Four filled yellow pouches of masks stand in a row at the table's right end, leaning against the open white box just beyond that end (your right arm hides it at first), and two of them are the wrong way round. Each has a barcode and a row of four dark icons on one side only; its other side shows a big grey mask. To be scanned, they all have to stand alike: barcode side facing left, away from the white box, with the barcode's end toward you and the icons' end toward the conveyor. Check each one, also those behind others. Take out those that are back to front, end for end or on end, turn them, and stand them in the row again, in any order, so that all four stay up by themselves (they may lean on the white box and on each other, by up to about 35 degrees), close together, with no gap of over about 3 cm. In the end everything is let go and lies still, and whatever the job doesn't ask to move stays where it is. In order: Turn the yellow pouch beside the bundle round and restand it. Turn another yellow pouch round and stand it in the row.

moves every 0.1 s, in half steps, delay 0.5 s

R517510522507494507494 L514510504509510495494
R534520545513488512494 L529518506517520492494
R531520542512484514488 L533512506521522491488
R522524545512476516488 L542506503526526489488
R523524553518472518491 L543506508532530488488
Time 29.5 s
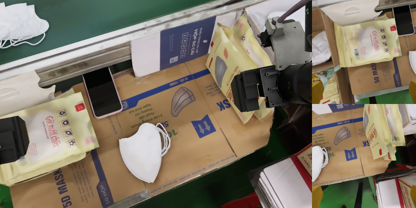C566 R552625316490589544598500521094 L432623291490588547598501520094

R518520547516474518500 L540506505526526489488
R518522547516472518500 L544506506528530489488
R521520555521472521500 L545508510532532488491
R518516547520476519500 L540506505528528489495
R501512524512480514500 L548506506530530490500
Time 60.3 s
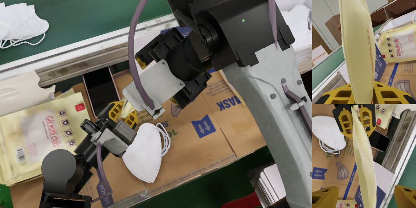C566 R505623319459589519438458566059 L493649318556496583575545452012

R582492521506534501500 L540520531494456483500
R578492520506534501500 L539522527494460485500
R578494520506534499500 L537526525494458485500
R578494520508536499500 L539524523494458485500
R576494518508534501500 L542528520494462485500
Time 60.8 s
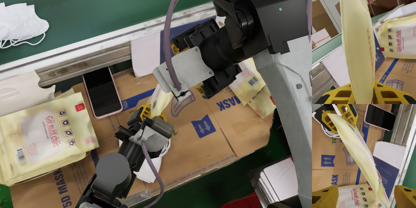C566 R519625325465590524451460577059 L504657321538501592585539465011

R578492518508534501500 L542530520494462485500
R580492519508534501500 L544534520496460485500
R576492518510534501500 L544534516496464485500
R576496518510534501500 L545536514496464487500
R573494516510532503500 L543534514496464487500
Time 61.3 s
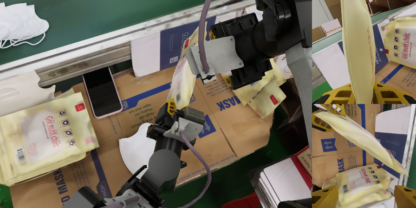C566 R536627331473590533470460586059 L517660326517501599593533483011

R569492513508530503500 L541530511498466486500
R547490508508522501500 L528526504500474488500
R526490503503526508500 L522524503499478490500
R510492497500530512500 L522526503499482492500
R506492497498534516500 L526526503499484494500
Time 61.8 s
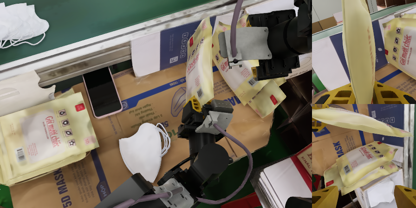C566 R552628337480589541490456589059 L529665331495503600596527504011

R504492497498532516500 L524528499499488494500
R504490497500528514500 L520526499499490496500
R504490497500526512500 L518526498499492496500
R504490497501524510500 L520526499499492496500
R504490497501522510500 L522526499499492496500
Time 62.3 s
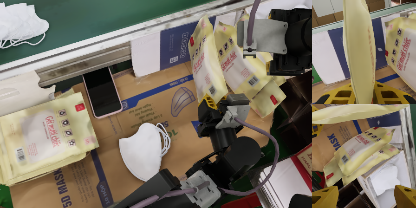C566 R557628339483588544507456590059 L535666334481503598596521518012

R504490497501522510500 L522526499499494496500
R504490497495548524500 L515524496
R504490497491574539500 L509522495
R504490497488596549500 L507522495
R504490497485606554500 L509522495
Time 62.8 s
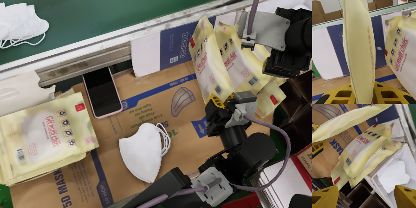C566 R557628339484588544523460589059 L538668335474504596595520525011

R504490497484612558500 L511522495
R504490497482614560500 L509518495
R504490497488584543500 L506510497
R504490497495552526500
R503490496500526514500
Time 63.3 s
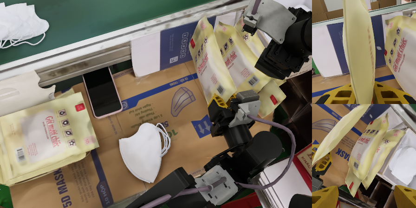C566 R557628339484588544564475573059 L539668335472504596595517527011

R504490497501514506500
R504490497504508503500
R504490497504506503500
R503490496
R502490498
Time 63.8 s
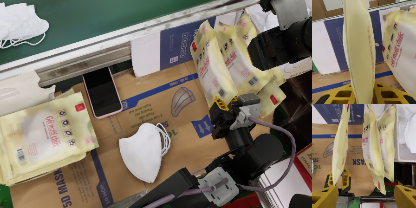C566 R558628339484588544593499537059 L540671334472504596595518526011

R500490498
R500494498
hold
hold
hold
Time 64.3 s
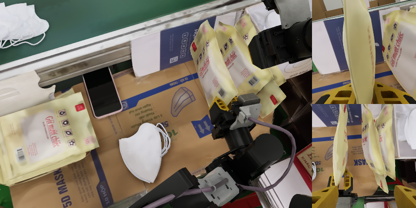C566 R558628339484588545594501533059 L540671334472504596595518526011

hold
L519514509501498504500
L538526517501494508500
L531526512501494510500
L525524507500494512500
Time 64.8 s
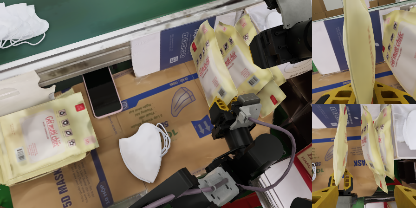C566 R558627338484587546595500533059 L541671335472504596595518527011

L523514509501492510500
L527512512501492510500
L515510506499494508500
L512512504499494510500
L509510505499494508500
L511510506499496506500
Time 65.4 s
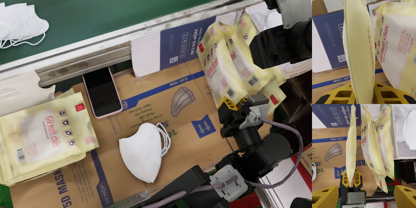C566 R558627338484587546595500533059 L548676338470502596594520529011

L510510503499496506500
L510508503
L510510503
L510512503
L506510501
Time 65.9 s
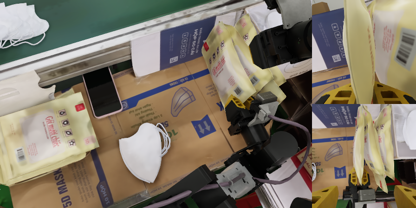C566 R558627338484587546595500533059 L552679339468501595592522531011

L504506499
hold
hold
hold
hold
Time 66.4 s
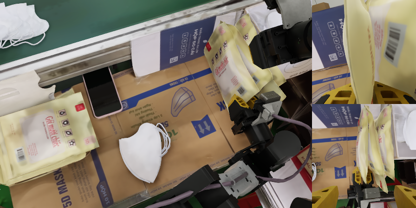C566 R558627338484587546594500533059 L554681341467500594592523532011

hold
hold
L498500500500500502518
L498500500500500500518
L498500500500500500510
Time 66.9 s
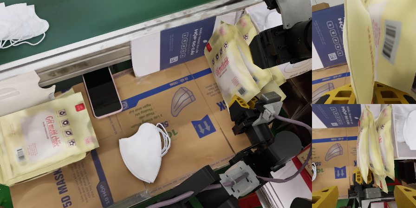C566 R558627338484587546594500533059 L554681340467500594592524532011

hold
hold
hold
L504500486
L508500471
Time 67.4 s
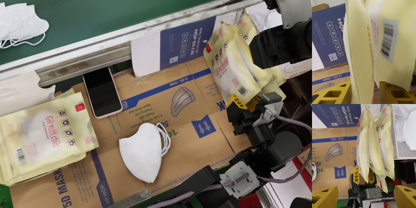C566 R558627338484587546594500533059 L554681340467500594591525532028

L512500457
L513502447
R515524492500496500495 L505498450500500500500
R532546484502494502495 L496490457501500496500
R542562471501492504490 L489480462
R525536477501490504490 L489468476503500490500
R521530477503488504490 L481454477504504482512
R525536479507486505490 L469450474505508476512
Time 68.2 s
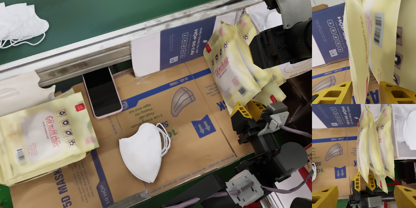C566 R559628339484587546594500533057 L558683333468500595592526531028

R536554472505486505490 L461446471506512471505
R521536479504488503490 L476454481507510475500
R519536480503486504493 L474454480506516472500
R525538481507486505500 L465458477504520472500
R536552474505486505500 L453452474504524468500
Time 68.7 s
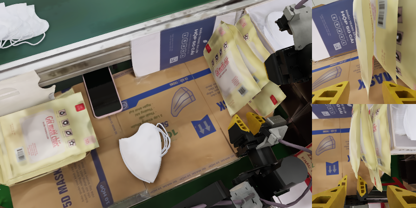C566 R568640334480587546594503535039 L554684326469502595592527530040

R518536482506488503500 L472452484506520471500
R501512492506490503500 L468450482501526476520
R492496499504492503500 L459450472498532482520
R494492501504494503500 L459448472498532482509
R496494499 L461438473498536484500
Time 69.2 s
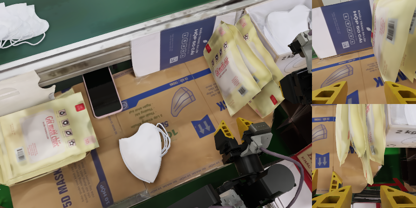C566 R576652329476586545592506538029 L545679321476504597596515523040

R496494499 L457440472496540487500
R496494499 L459448476495536491500
R498496500 L461444475497538490500
R498496500 L461454471495538493500
R500496500 L459460470494538497500
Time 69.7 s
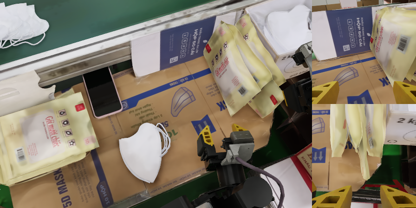C566 R577654329473585546590506543029 L538671314493507600600507506059

R500496500 L476470481497528496500
R502496502 L480478481496524497500
R502496502 L480488481496522501500
R502496502 L474484482496520499500
R502496502 L476480485498518498500
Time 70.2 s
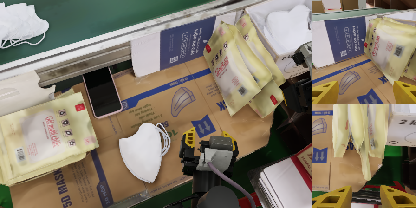C566 R577654328472585546590506543029 L529661308515510598599503485059

R502496502 L479488487498516500500
R502496502 L481494487498514502500
R502496502 L481494489498514502500
R502496502 L479494489498512502500
L477492489498512502500
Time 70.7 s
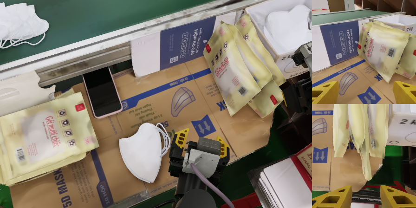C566 R577654328472585545590506543029 L526656305527511596596501473059

L483498490500510502500
L487500494500506500500
L488506496
L486504496
L486504498
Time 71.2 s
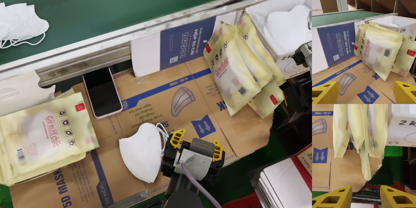C566 R577654329472584546590506543029 L524654303534513593594501466059

L486504498
L490500499
L494498499
L496498499
hold
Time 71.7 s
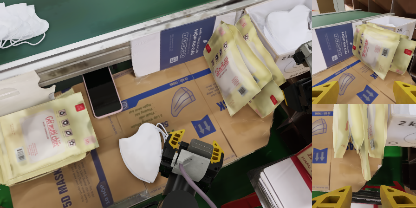C566 R577654329472584546590506543029 L523654302536513593593501464059

hold
hold
hold
R497524506489494492507
R494550511478486485507
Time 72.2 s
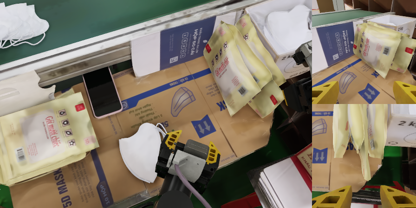C566 R577654329472584546590506543029 L522654302536513592593501463059

R496570518474484480500
R492582517472482482500
R492572517480488485500
R493560519489492489500
R489556519493496493500
R484562512490498497500
R476564499488498500495
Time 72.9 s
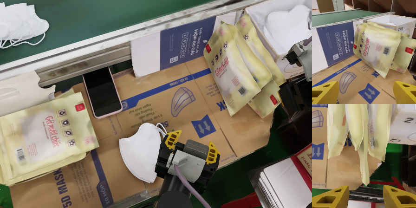C566 R576660330475590536588506548035 L522654302536513592593501463059

R471560490486500502495
R467548488486500500491
R467542488488500500491
R471538494490500501492
R476534501490502501500
